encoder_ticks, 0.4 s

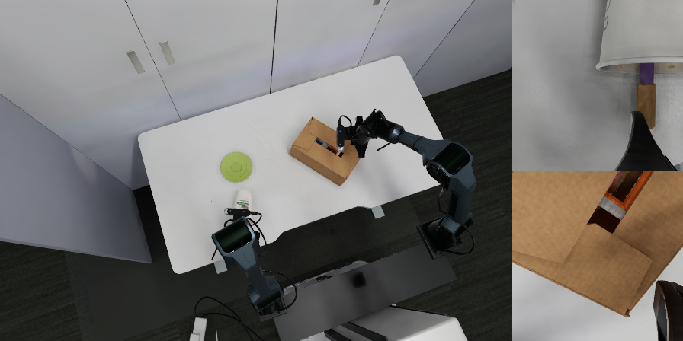R joints 20 118 -78 -7 48 -46, 386 -174 172, 10 -5 -99, 94 -31 11, 0. L joints 11 114 -21 30 -17 4, 229 320 68, 24 -10 -97, -37 -93 0, 33. Camera 48 321 1455, 26 -9 -96, -32 -95 0
2281,3391,1157,1968,2598,1528,0,2169,3349,1813,2387,1859,2088,33

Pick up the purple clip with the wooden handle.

2281,3391,1157,1968,2598,1528,0,2145,3462,1771,2294,1794,2161,34
